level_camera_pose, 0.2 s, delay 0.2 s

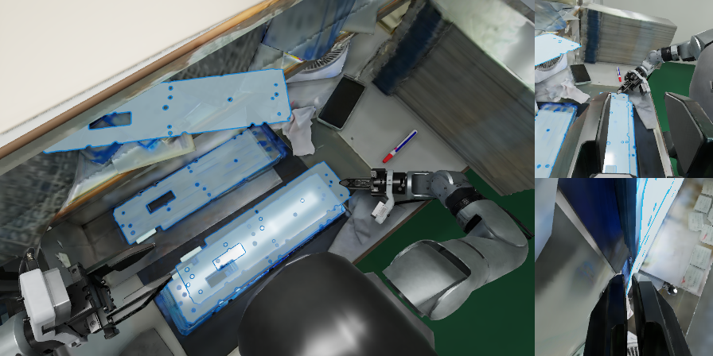R 182 669 222, -90 40 15, -43 -89 -18, 4. L -134 369 18, 84 12 54, 55 -13 -83, 38. Camera 718, 0 94 33, 100 0 0
R546667305410540515457411482004 L467592255584512554555487417038

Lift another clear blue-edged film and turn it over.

R546667305410540516457411483004 L467592255584512554555487417039
